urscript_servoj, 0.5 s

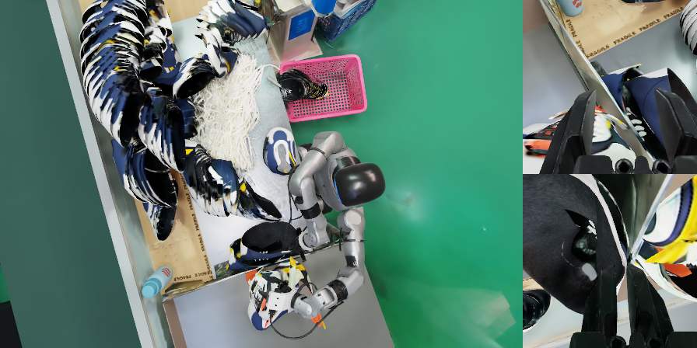R joints -128 8 86 16 4 23 60, 228 198 158, 52 28 -80, -8 95 29, 8. L joints -107 89 -73 23 -66 58 -52, 353 255 281, 71 -42 -56, -50 -86 1, 44. Camera 263 -59 1322, -1 -4 -100, -96 28 0
servoj([-2.2270, 0.1412, 1.5087, 0.2790, 0.0617, 0.4056, 1.0431]) # right
rq_move(230) # right
servoj([-1.8638, 1.5517, -1.2764, 0.4066, -1.1459, 1.0038, -0.9040]) # left
rq_move(122) # left

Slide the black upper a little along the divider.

servoj([-2.2233, 0.1982, 1.5426, 0.3091, 0.0398, 0.4278, 1.0267]) # right
rq_move(255) # right
rq_move(123) # left
